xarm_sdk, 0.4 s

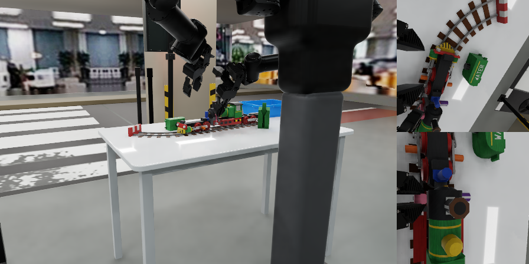R 512 52 100, 52 3 -85, 7 -100 1, 14. L 419 251 225, 64 -19 -74, 25 -87 43, 46. Camera -729 828 344, 86 -46 -23, -47 -88 0
right.set_servo_cartesian([511.6, 51.9, 99.6, 179.1, -31.6, 4.7])
right.set_gripper_position(118)
left.set_servo_cartesian([419.2, 250.6, 224.9, 149.9, -30.5, 32.6])
left.set_gripper_position(399)

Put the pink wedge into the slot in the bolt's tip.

right.set_servo_cartesian([511.6, 51.1, 93.8, 179.2, -31.8, 4.6])
right.set_gripper_position(0)
left.set_servo_cartesian([419.3, 250.7, 225.0, 149.9, -30.5, 32.5])
left.set_gripper_position(400)
